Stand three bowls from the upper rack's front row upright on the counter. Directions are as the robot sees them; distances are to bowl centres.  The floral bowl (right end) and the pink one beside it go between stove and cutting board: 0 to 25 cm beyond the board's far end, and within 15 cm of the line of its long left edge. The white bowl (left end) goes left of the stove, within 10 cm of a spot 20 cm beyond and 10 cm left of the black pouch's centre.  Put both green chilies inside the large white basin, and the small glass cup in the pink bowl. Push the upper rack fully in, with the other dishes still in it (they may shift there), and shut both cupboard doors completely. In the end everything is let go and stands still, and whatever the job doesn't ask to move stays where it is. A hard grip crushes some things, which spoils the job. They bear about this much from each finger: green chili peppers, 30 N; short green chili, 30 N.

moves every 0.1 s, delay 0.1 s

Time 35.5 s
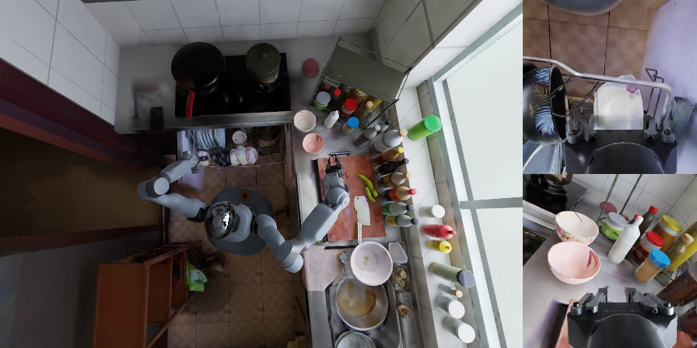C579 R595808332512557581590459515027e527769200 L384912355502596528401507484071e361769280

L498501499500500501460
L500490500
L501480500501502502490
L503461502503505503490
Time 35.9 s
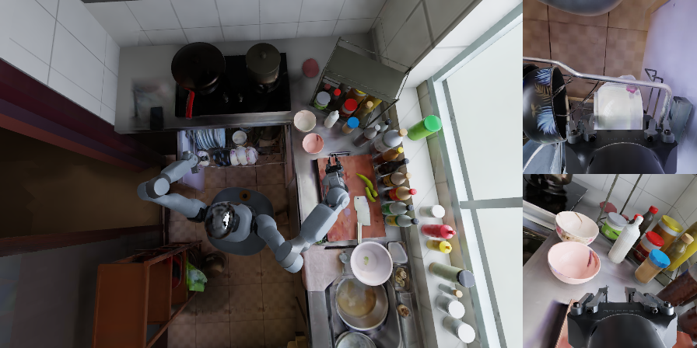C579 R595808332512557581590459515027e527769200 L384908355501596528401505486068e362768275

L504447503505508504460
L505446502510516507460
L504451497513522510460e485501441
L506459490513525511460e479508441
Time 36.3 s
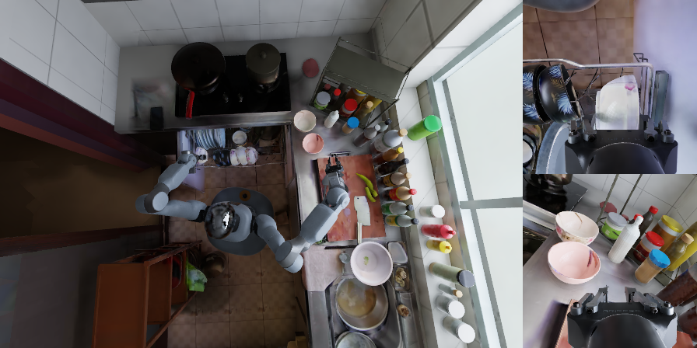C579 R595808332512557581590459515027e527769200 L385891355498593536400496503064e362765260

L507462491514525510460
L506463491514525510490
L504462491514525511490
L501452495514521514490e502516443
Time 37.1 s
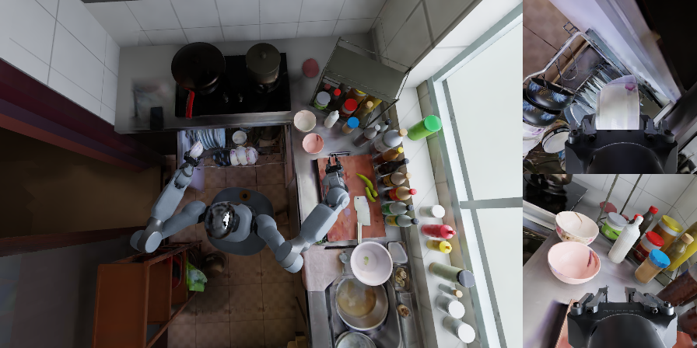C579 R595808332512557581590459515027e527769200 L384853352495571570433445551064e356776218

L474433523511506519490e534492483
L462442527508502517490
L458448531506501515490
L454455534503499514490e512484520
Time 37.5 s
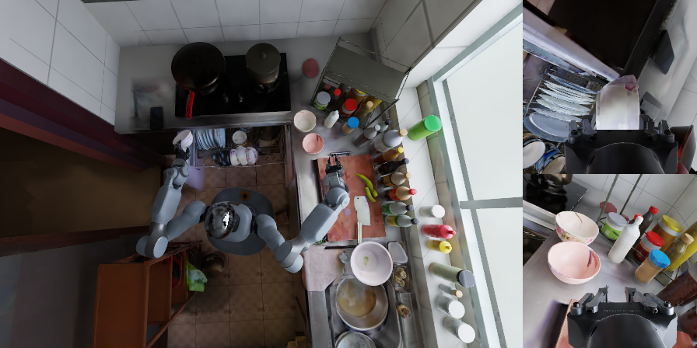C579 R595808332512557581590459515027e527769200 L372829361484558580457423547064e364774214

L452458536503498513490e511482526
L451465541503498511490
L451472544502499509490
L453482549502500508490
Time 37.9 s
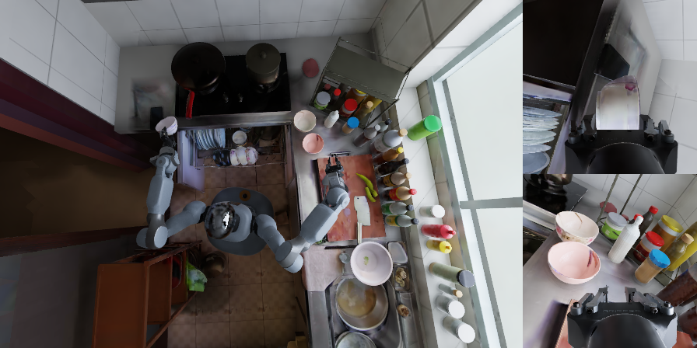C579 R595808332512557581590459515027e527769200 L353814376473551582472415544064e366768226

L453487553502500506490
L456497555502500504490
L457501557503500503490
L460506557502501502490
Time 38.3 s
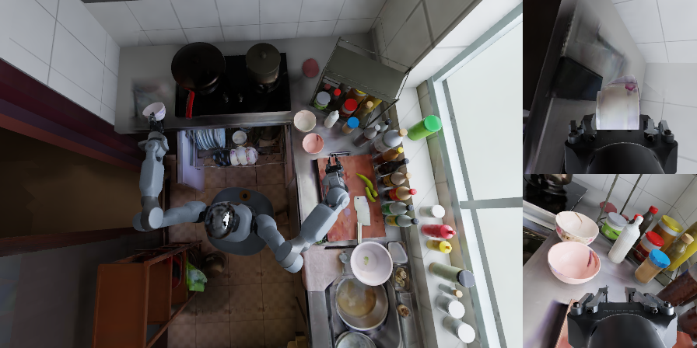C579 R595808332512557581590459515027e527769200 L336811398470547583480412543064e361766246

L460506558502501502490
L459505558503501502490
L459504559503502502490
L460504559502502502490e496518560
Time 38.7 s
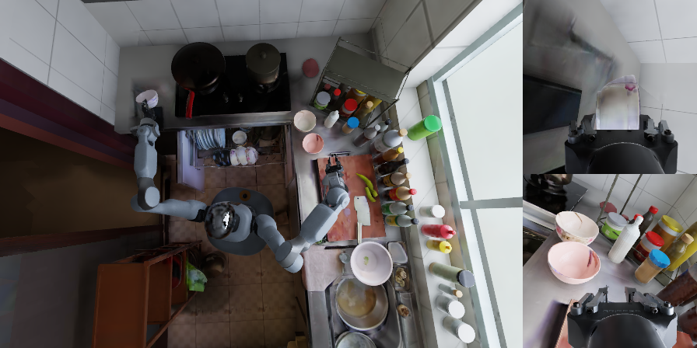C579 R595808332512557581590459515027e527769200 L320816421472544585484410541064e354770269

L460503558503501502490e500522562
L460502557503501503490
L460503556503501502490
L470499542503500502490
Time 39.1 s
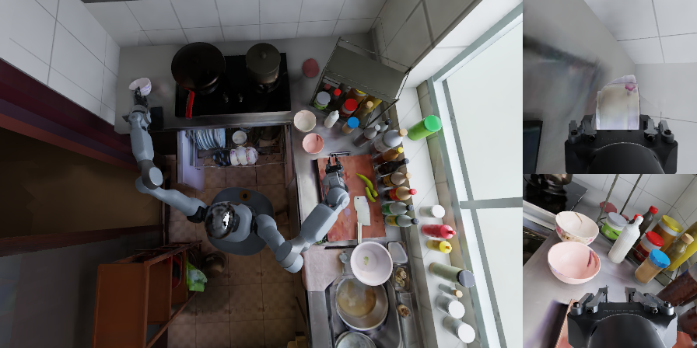C579 R595808332512557581590459515027e527769200 L305820444474542587487409540064e352779292

L479496528
L492493515
L497493506
L500494501
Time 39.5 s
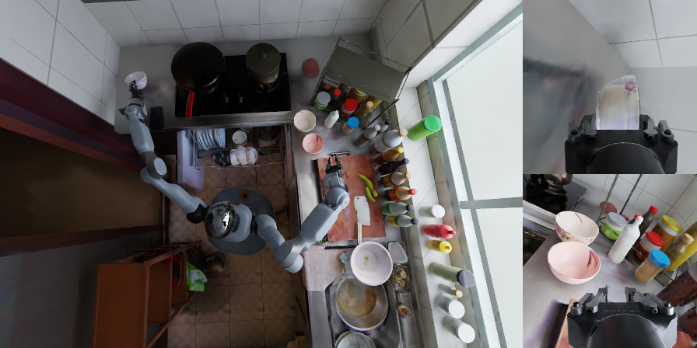C579 R595808332512557581590459515027e527769200 L297821454472541587489409539064e352789304

L501495501
L501496501
L501495501
L501496501
L501497500
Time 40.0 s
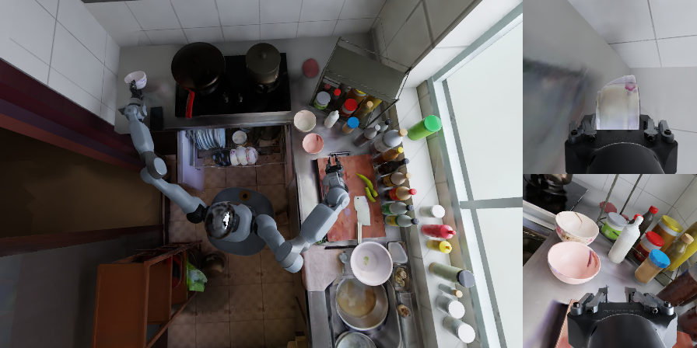C579 R595808332512557581590459515027e527769200 L297820454472540587489408539064e352789304

L501498500
hold
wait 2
L502506498
L502512495
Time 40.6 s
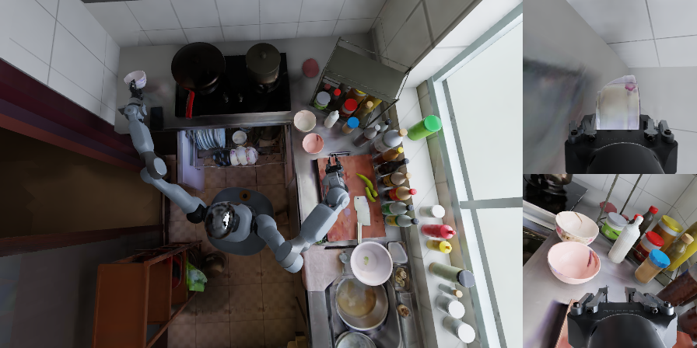C579 R595808332512557581590459515027e527769200 L298820454473539588489408538064e351788304

L502519491
L502522489
L501521492
L500517496
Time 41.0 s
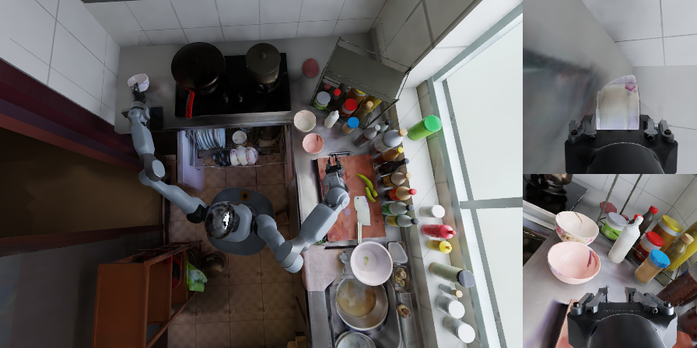C579 R595808332512557581590459515027e527769200 L299826452473539588489408537064e350787301

L498508498499500500518
L498504498499500500518
L498503498499500500516
L498503499499500500506
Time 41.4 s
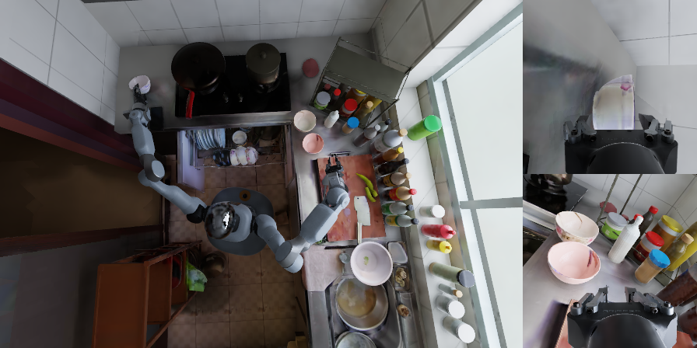C579 R595808332512557581590459515027e527769200 L300828451473539588489408538078e350787300

L498504499
L497503499
L498503499
L499502499
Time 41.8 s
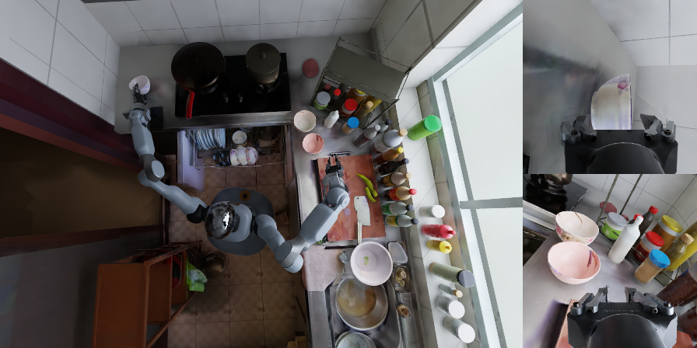C579 R595808332512557581590459515027e527769200 L299828451473540588489408538081e350787301

L500506497496500499507
L501511494492500498507
L504506489493500498506
L506501485494500498500
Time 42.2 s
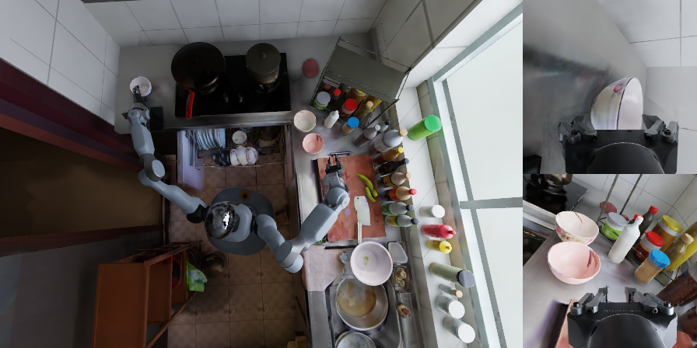C579 R595808332512557581590459515027e527769200 L299832449474547585487412545087e350787301

L504500490496500499500
L501500497
hold
hold
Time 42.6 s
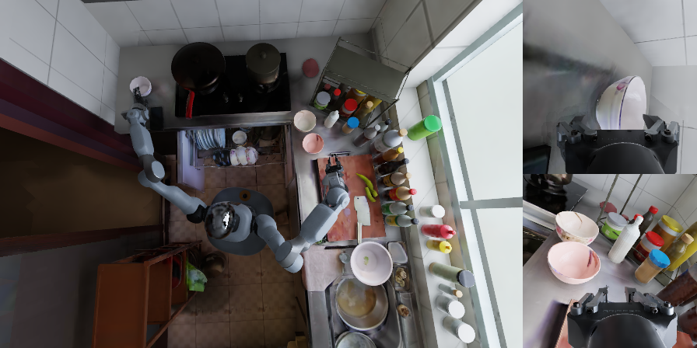C579 R595808332512557581590459515027e527768201 L301831446475550583486414548089e351784298

R509501494495500499500 L504495493
R517502489491500497500 L507488486
R538501480483500492500 L515476469499501499500
R550504472476499489500 L521471455
R559501470474500488507 L525480445494502499488
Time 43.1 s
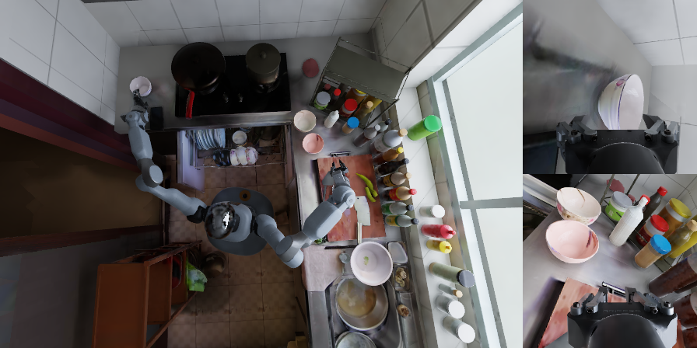C579 R604810325515570570587457525027e528766209 L304825437475552582486414549089e352779290

R559502469473500488507 L528496439489504498488e514473452
R560503469472499487507 L528504437488504498478
R560503469472499487500 L526506436488504498485
R557510469474500489500 L528508437487504497478
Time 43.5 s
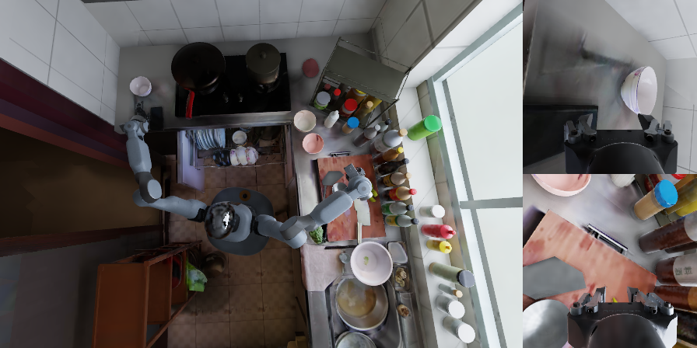C579 R627811311528588538577456545035e532764230 L316823413480564575486423562071e357769271

R553517468476500490500 L527507437487504498485
R536519476483500493500 L528506438487505498479
R521517485490500496500 L527506438487505497485e519491464
R509509493496500498500 L526506438488504497479e519493465
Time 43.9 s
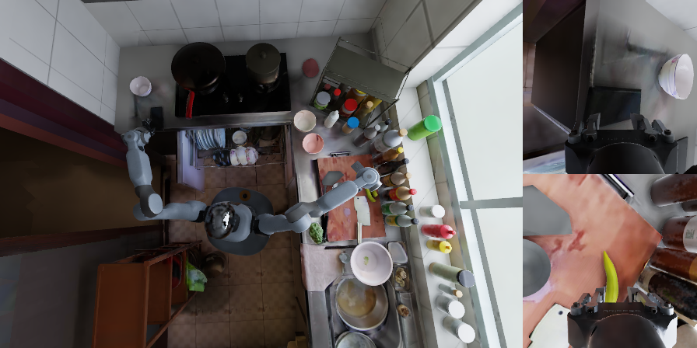C579 R645817301540591512571461558036e538767244 L327826387487578562488437577046e362765254

R502506497 L525506437488504498485
R500502499 L527507438487504498479
R501501499e497500506 L528506439487504498485
Re497499507 L527506441488505498482
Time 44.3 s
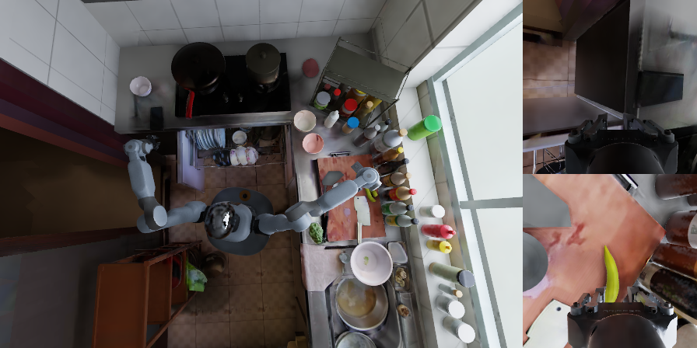C579 R646819300540591511571461559036e538767245 L338829361493589546491454588022e368763241

R501500498 L526506442489505498489e503507467
L519505458492503498487e498507475
L514503473495502499493
L507501487
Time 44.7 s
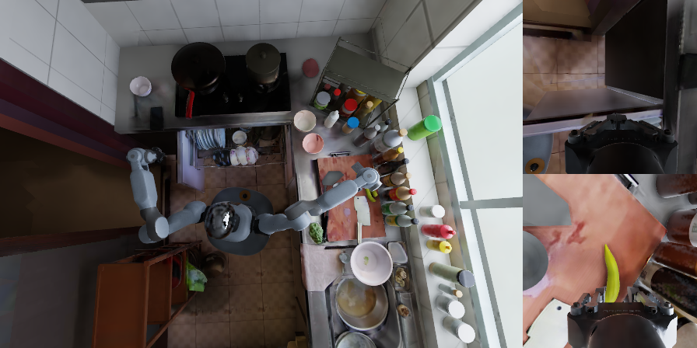C579 R646819299541591510571462559036e537767246 L347831340498594533495467594001e370765230

L504500496
L502500499
hold
hold
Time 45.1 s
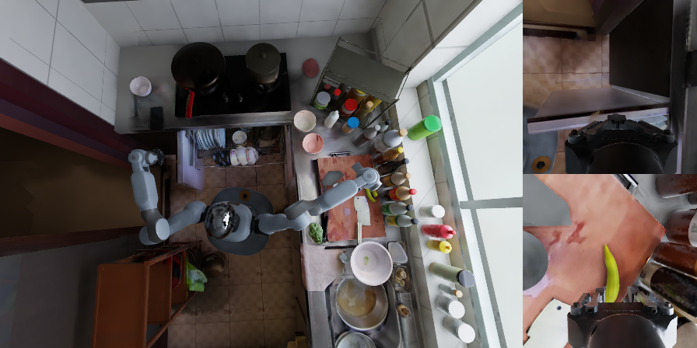C579 R646819299541591510571461559036e537767246 L348831338498595532495468595000e371765228

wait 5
R504509500
R508519500500501500500
R510527499
R511530498500502501500
R510526499
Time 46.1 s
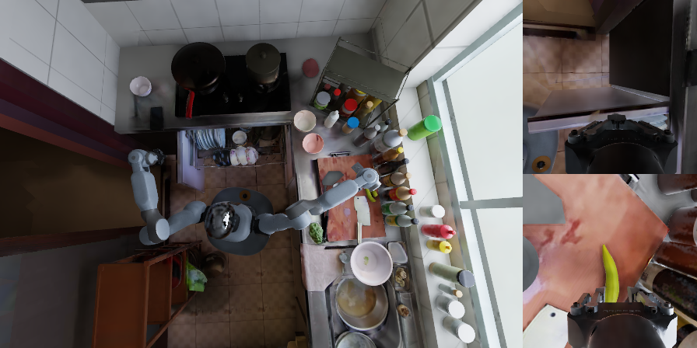C579 R650826300542590511571460558036e539768247 L348831338498595532495468595000e371765228

R508523499
R505513499
R502506498
R501501499
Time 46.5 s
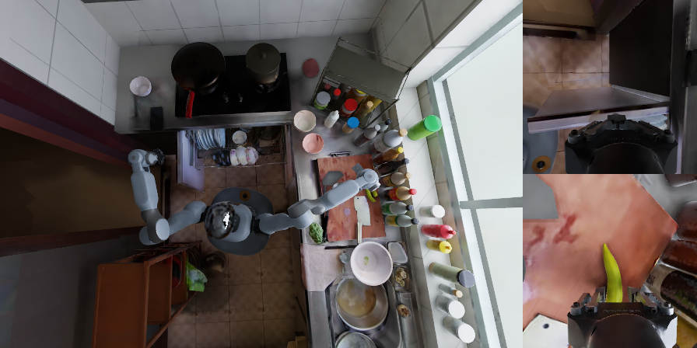C579 R652832301541591510572461557036e541769248 L348831338498595532495468595000e371765228

R501501499
R501501499
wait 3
R500500500500500500494
R500501500500500501494
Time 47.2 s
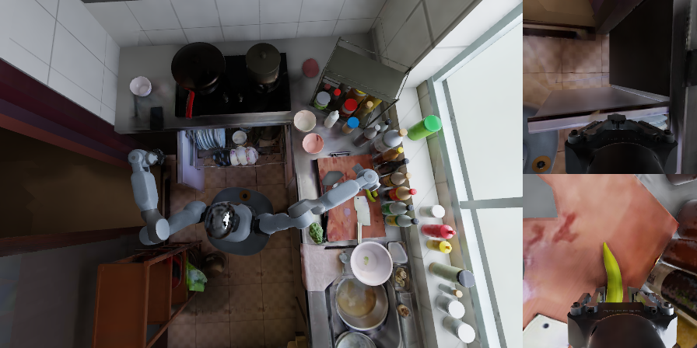C579 R653832300541591510572461557035e541769248 L348831338498595532495468595000e371765228

R500500500500500501488
R500500500500499500488
R496490500500499500488
R492481498500500500488
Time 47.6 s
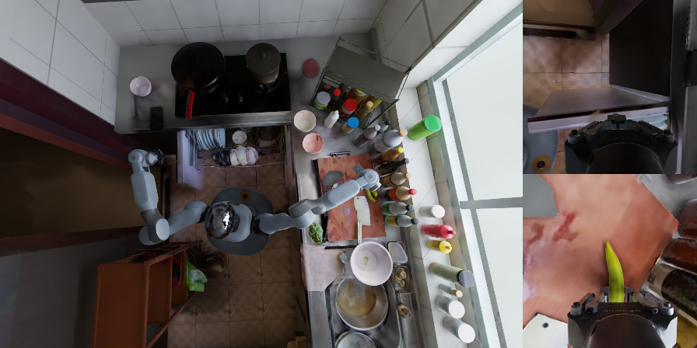C579 R652832300540591510572462557022e541769248 L348831338498595532495468595000e371765228

R488462487501500499488
R483450477501501499489
R488459455501503499494
R494476440501503499494
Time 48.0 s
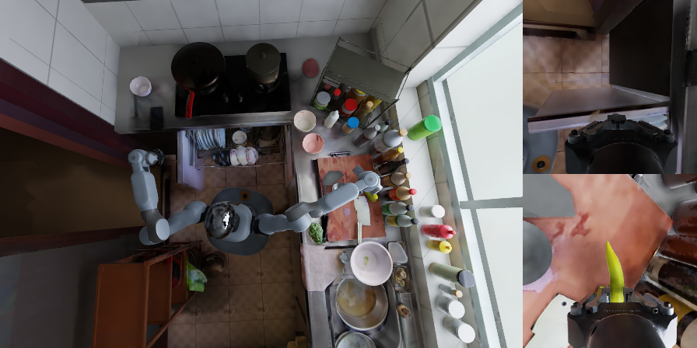C579 R647819293541591509573462557020e537766243 L348831338498595532495468595000e371765228

R495490429501504500494
R494492429501504501504e480492467
R494492430501504500500e481494471
R496494428500505500500
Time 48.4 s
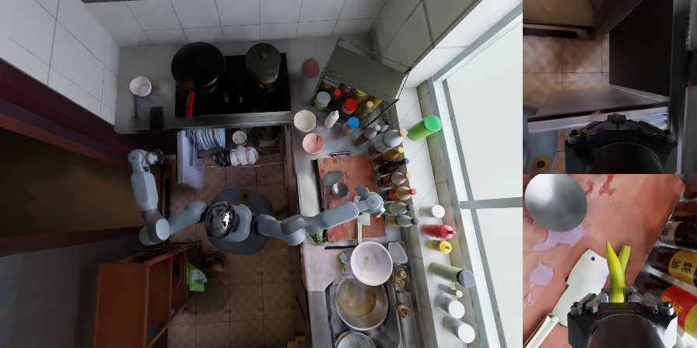C579 R646814266541591508575461553020e530763229 L348831338498595532495468595000e371765228

R496497429500504501500
R497498430500504500500
R498500430501504500500
R499501430501503500500
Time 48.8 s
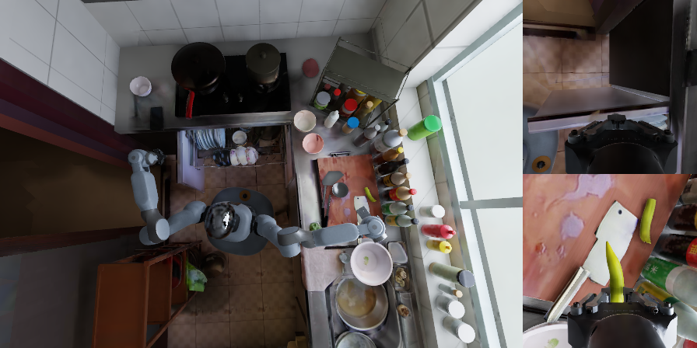C579 R645813238542591505578462550020e525763217 L348831338498595532495468595000e371765228

R500503429501503500500e496506475
R501505430501503500500e499507477
R502505430501504500500
R502505432501504500500
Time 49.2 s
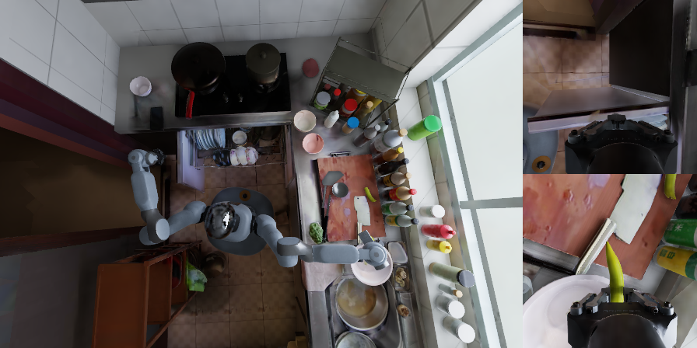C579 R645814210542591504580462547020e524765206 L348831338498595532495468595000e371765228

R501504450
R501503466
R501501484
R500500493
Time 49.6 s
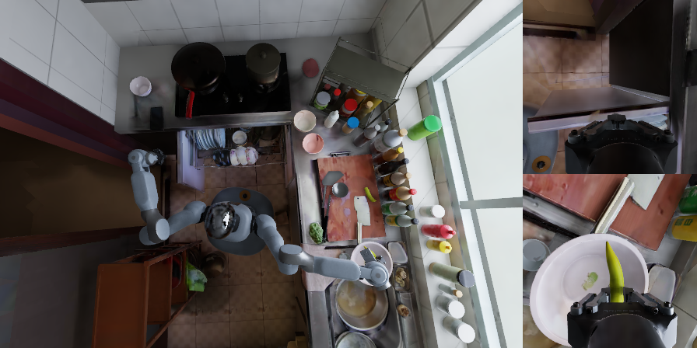C579 R646816193542591503581461544020e525768199 L348831338498595532495468595000e371765228

hold
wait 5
R503509500
R505517500
R506530500
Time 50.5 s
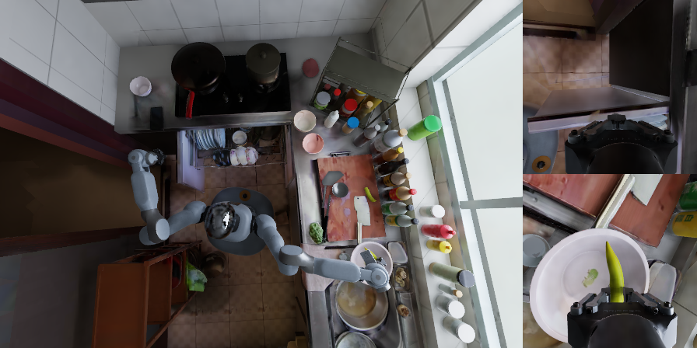C579 R647818192543590503580460544020e526769198 L348831338498595532495468595000e371765228

R508536500
R505533500
R502525500
R500513500500501501514
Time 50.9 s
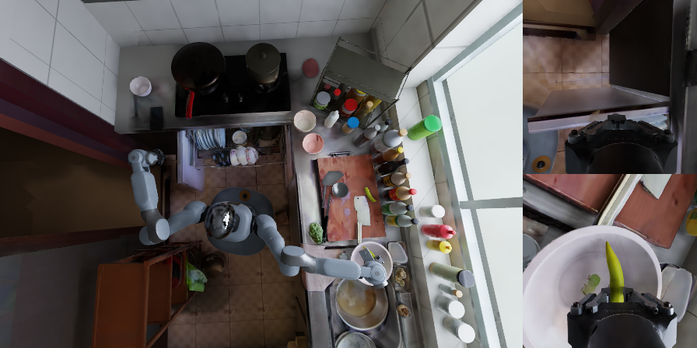C579 R650829192542591503581461544020e527770197 L348831338498595532495468595000e371765228

R499505500500501501514e499505491
R499502500500500500510e499504491
R501501504
R500501502
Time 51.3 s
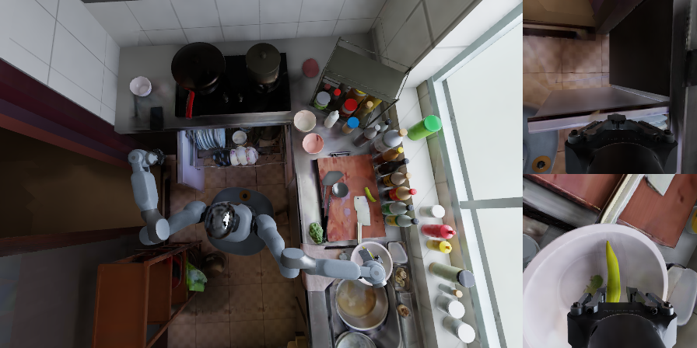C579 R650831191542591503581461544032e527771195 L348831338498595532495468595000e371765228

hold
hold
hold
hold
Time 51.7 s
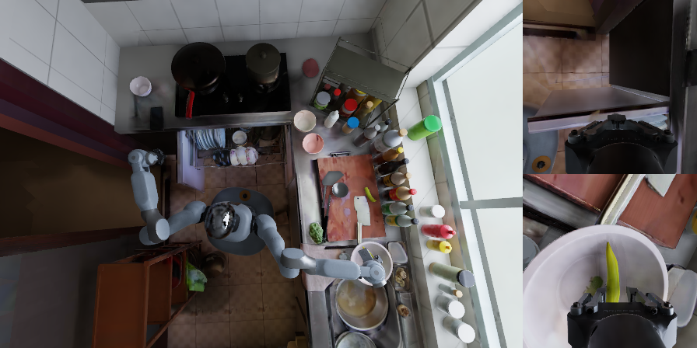C579 R650831191542591503581461544032e527771195 L348831338498595532495468595000e371765228

hold
R497491501
R495482502
R491465512
R489452522
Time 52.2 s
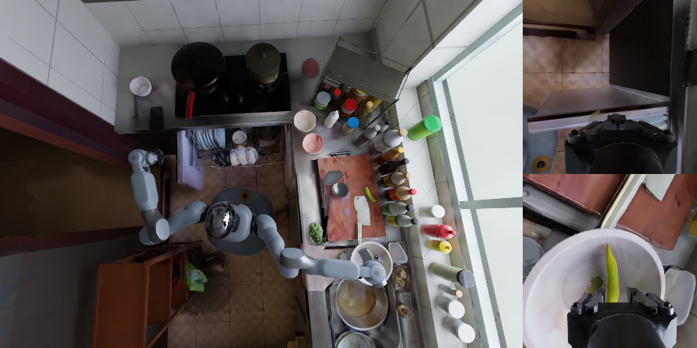C579 R648827193541591503581462544032e526770196 L348831338498595532495468595000e371765228

R494457540501501499500
R499470554
R501485563501500500500
R501491565501501500500
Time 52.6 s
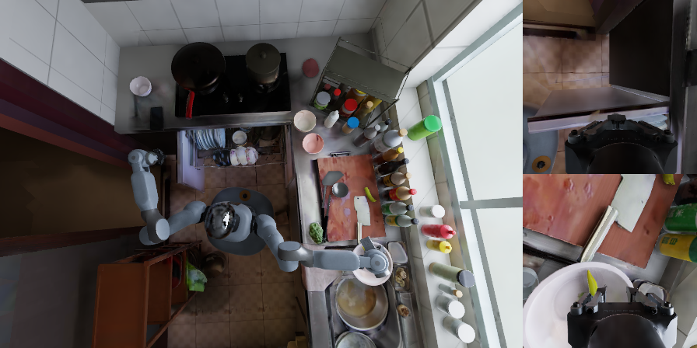C579 R645813210542591505582460542032e524766204 L348831338498595532495468595000e371765228

R500496565501501501500e502489538
R499499566501500501500e502490539
R498502563501501501500
R497504564502501501500
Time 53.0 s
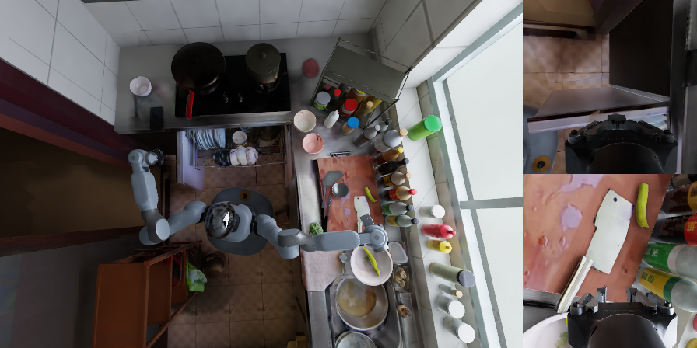C579 R645811237541591507583459539032e525762218 L348831338498595532495468595000e371765228

R498506565
R500508565501500500500
R504513562501501500500
R509518558501501501500
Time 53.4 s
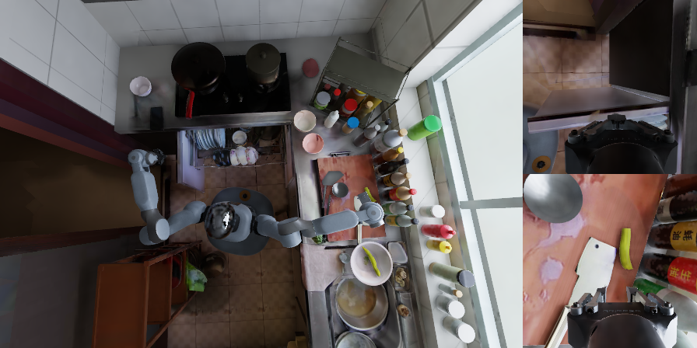C579 R645813262541591510583458536032e527761229 L348831338498595532495468595000e371765228

R509516542
R509513525
R505505511
R502502504
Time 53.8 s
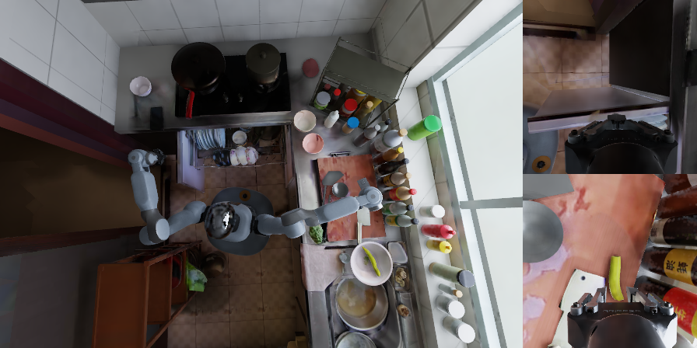C579 R647818277541591510584459535032e531763238 L348831338498595532495468595000e371765228

hold
hold
R505510500
R509519500
R509528500
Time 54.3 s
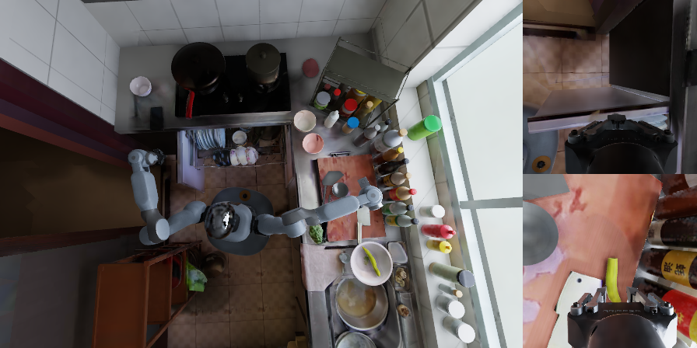C579 R649820278541590510583458535032e532764239 L348831338498595532495468595000e371765228

R510529500
R509526500
R508523499
R504513499
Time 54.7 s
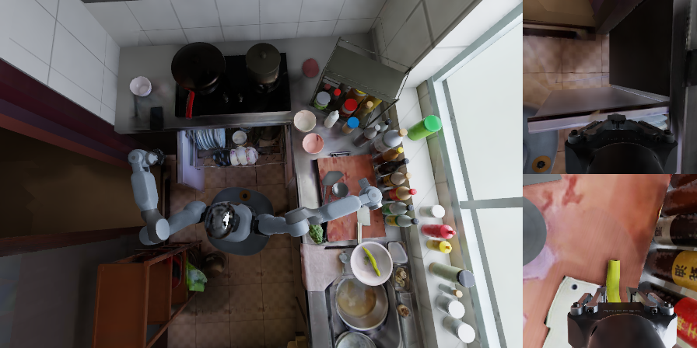C579 R653829279541591511584458535032e536765239 L348831338498595532495468595000e371765228

R500506498
R500502499
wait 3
R500501499500500500494
R500501499500500500494
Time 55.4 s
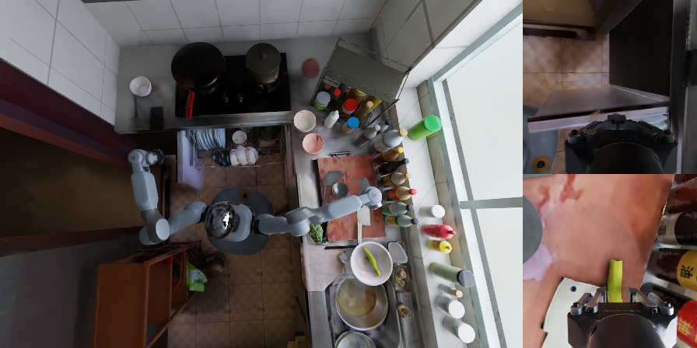C579 R654832279541591510584458535032e537766240 L348831338498595532495468595000e371765228

R500500499500500500488
R500499499500500500488
R496490499500500500488
R493480498500500500489
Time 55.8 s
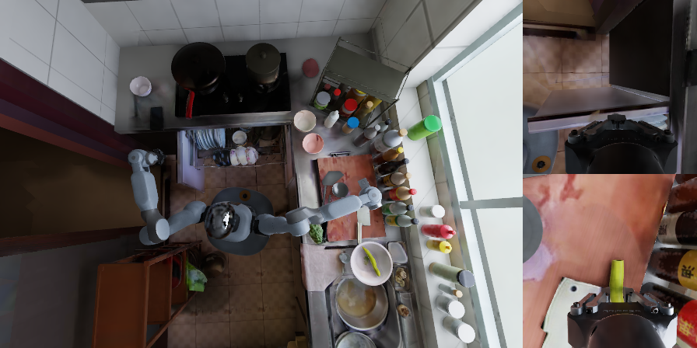C579 R653832279540591510584459535017e536765239 L348831338498595532495468595000e371765228

R487462487500500499490
R482450476501501499491
R484459455501503499495
R487475440500504500495
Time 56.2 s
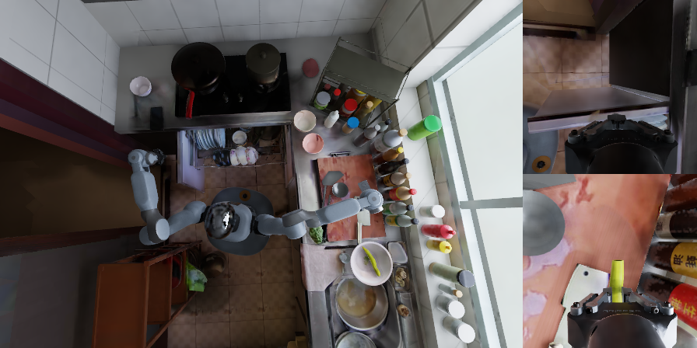C579 R647819271540591509585460535015e531763235 L348831338498595532495468595000e371765228

R485489431500505502494
R486492432500505502504
R487493431501504501500
R488495431501504501500
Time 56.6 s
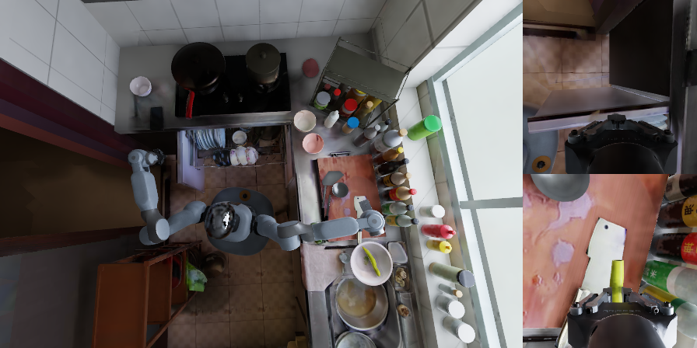C579 R642814245539592505587462530015e525761223 L348831338498595532495468595000e371765228

R488498430500504501500
R490499432500504501500
R491502432501504501500
R493504430501504501500e496506478
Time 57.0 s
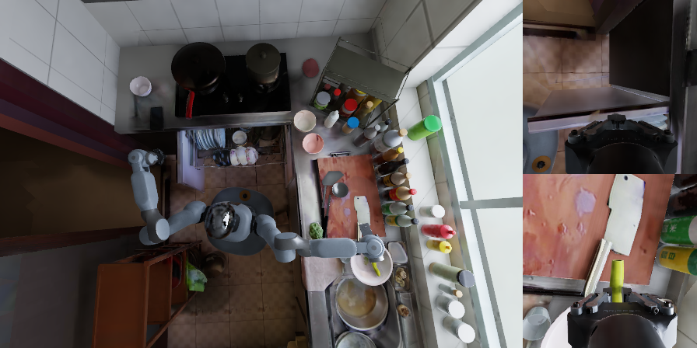C579 R638813217537593503589463526015e521762211 L348831338498595532495468595000e371765228

R493505431501503501500e499506480
R494506432500504501500
R496504449500503500500
R498503467
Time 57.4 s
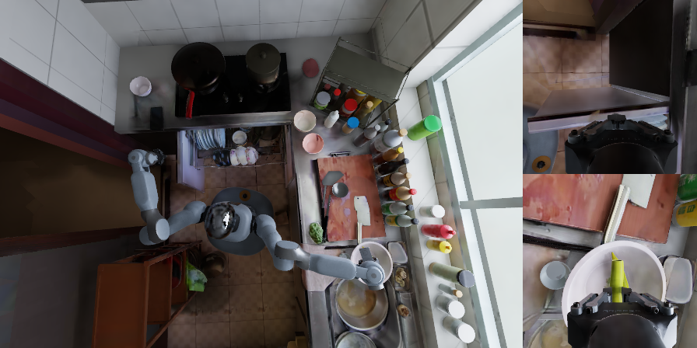C579 R636815190536593501591465522015e520765203 L348831338498595532495468595000e371765228

R499501486
R500500495e503500502
Re503499504
hold
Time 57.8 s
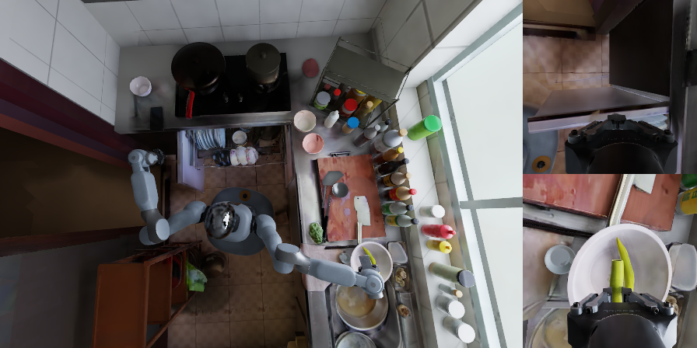C579 R635816184536593501591465522015e520766201 L348831338498595532495468595000e371765228

hold
hold
R504509501
R507519501
R507534501
